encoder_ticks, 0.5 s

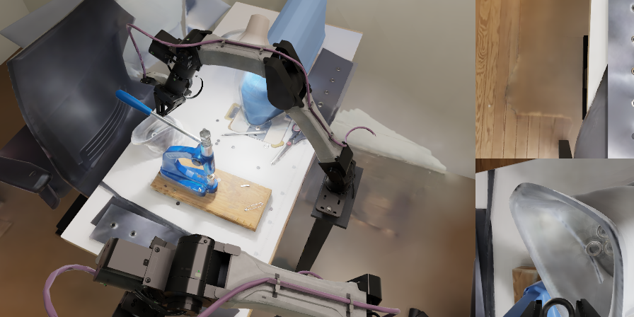R joints -3 130 121 -60 -27 11, 525 -184 168, 35 44 -83, -6 -87 -49, 16. L joints 13 73 91 -79 5 10, 270 278 323, 49 2 -87, 3 -100 0, 90. Camera 53 369 977, 22 -51 -83, -92 -39 0
2011,3521,3427,1366,1737,2171,16,2197,2879,3082,1147,2109,2163,90

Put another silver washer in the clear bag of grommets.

2045,3636,3561,1350,1807,2195,11,2197,2879,3082,1147,2109,2163,90
